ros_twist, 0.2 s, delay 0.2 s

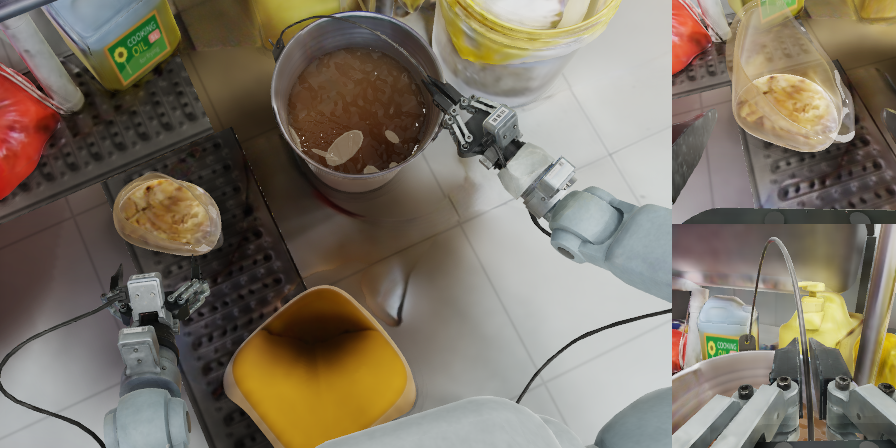R 550 -228 345, 88 48 1, 48 -88 8, 8. L 433 214 245, 83 -11 -55, -14 -99 -1, 101. Camera 107 37 1437, 25 -7 -97, -28 -96 0

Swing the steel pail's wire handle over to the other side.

right_twist: {linear: {x: 0.049, y: -0.049, z: -0.026}, angular: {x: 0.58, y: 0.35, z: -0.06}}
right_gripper: {position: 0.006}
left_twist: {linear: {x: 0.000, y: 0.000, z: 0.000}, angular: {x: 0.00, y: 0.00, z: 0.00}}
left_gripper: {position: 0.101}
